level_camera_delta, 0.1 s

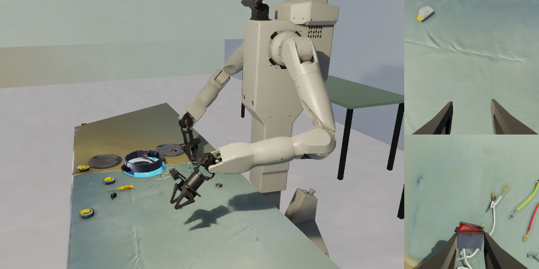R -56 836 1897, 19 91 -37, -88 -1 -47, 27. L -104 733 1225, -66 69 -30, -40 1 91, 41. Base. Camera 898, 0 34 94, 100 0 0

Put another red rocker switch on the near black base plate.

R469491544500514501489 L500500500500500500501 B500500500
